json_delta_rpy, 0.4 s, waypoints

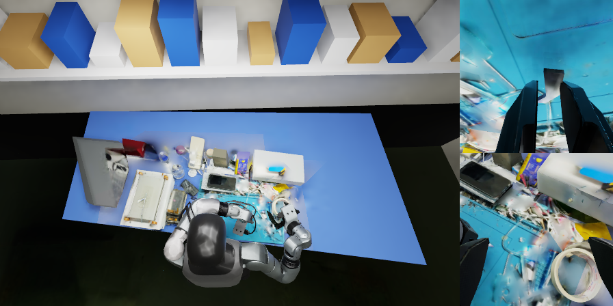R 177 -268 204, 73 37 -57, 42 -91 -5, 82. L 172 -133 42, 14 -5 -99, 37 93 1, 17. Camera 18 -40 1157, 41 -2 -91, -1 -100 2

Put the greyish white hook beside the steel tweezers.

{"right": {"position": {"x": 0.0, "y": 0.1, "z": 0.0}}, "left": {"position": {"x": -37.9, "y": 19.9, "z": 3.7}, "rotation": {"roll": 0.2, "pitch": 3.2, "yaw": 18.2}, "grip": 0.00}}
